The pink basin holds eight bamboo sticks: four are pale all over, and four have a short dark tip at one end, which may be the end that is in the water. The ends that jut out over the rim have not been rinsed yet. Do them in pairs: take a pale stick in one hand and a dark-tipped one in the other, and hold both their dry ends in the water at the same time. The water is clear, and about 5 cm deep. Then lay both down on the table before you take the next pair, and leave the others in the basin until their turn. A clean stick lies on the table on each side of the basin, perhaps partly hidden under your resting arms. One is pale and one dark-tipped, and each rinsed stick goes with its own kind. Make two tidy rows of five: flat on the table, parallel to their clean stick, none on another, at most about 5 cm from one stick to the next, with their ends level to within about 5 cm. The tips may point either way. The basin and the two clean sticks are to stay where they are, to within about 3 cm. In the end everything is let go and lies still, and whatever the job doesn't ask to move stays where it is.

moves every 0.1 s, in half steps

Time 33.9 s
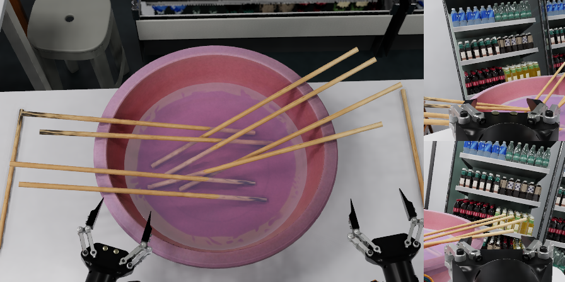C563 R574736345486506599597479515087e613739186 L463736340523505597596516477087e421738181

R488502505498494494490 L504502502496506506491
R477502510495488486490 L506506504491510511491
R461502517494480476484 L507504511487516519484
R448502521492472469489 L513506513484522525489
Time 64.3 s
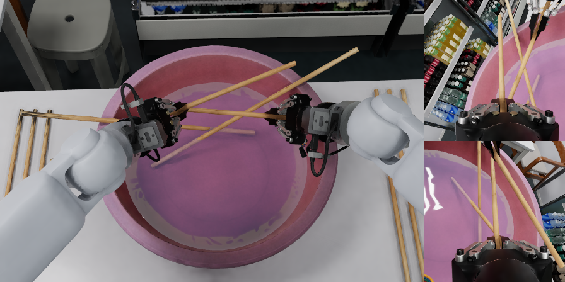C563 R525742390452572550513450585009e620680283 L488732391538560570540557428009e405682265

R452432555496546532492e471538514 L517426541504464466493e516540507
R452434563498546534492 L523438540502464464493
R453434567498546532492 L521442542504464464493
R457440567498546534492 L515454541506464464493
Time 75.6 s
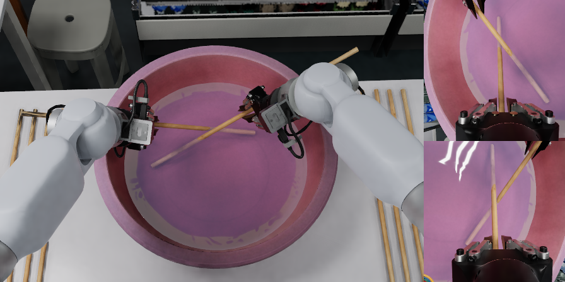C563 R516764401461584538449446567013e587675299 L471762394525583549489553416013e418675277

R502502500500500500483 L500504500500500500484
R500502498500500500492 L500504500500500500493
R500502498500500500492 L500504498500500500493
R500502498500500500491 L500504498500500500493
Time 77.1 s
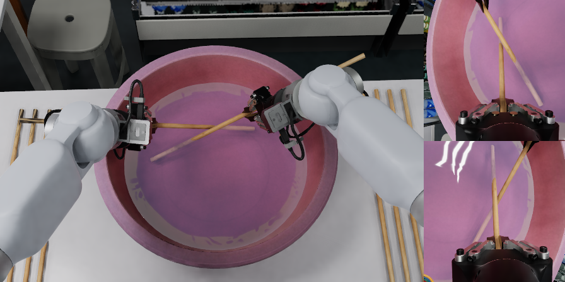C563 R518762401461583539458446573009e591674298 L470760394526582552499554416008e416676275

R506428494494532524492 L500406522510470471493
R500422500492538528492 L508390525510466465493
R490420505490542531492 L516382525513462461493
R481426517492544532492 L522390528513462461493
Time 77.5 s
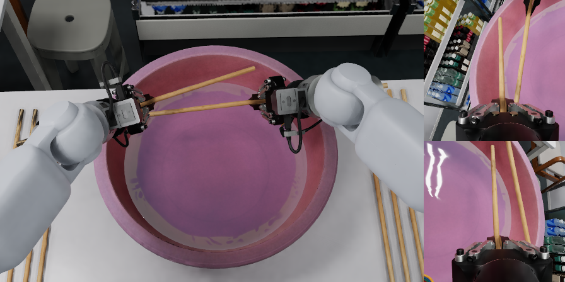C563 R519749401459579546493447585009e601673295 L471741399529571564535555424008e409677270

R474430524494544530492 L530402526513464463493
R464438528492544530492 L532414528513464463493e500536494
R462442531492546530492e486528503 L532420530511464463493
R458442533494546530492e478532506 L532432530510464465493
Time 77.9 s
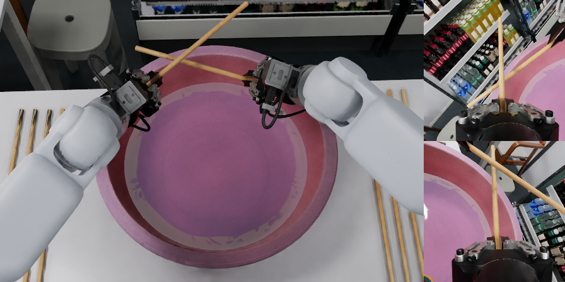C563 R516739407461574555529453584009e602675294 L475728403527560575564547440008e408683268

R452444529494544532492 L538434531512466465493
R456450529496546532492 L534448526512468465493
R460456527496546532492 L526454526512466465493e527532514
R482470525500544526492e479480509 L519472521515468463493e524532508
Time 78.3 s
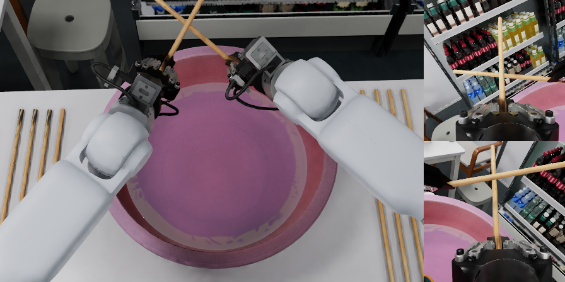C563 R507729414466567566569470566009e596677296 L481718410518546587589530466008e414694270

R493482520506544528492e492524501 L513482519520472465493
R506512504512540535492 L495518510520476467493
R511530491515532539492 L488538503522480467493
R523540484519526537492 L480554503520482473493
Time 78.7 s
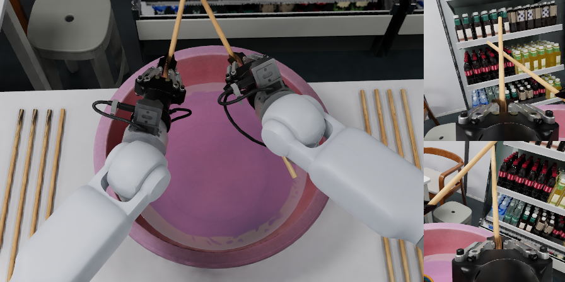C563 R510731416472551581590485541009e599688293 L480723411511528595598512485008e418706267

R519534479522522536492 L482562503516486477493
R512526475518516527492e524554472 L484554505511490483493
R509518479517512521492e516542477 L483548507509492487493
R507508486513506515492 L489528509507494490493
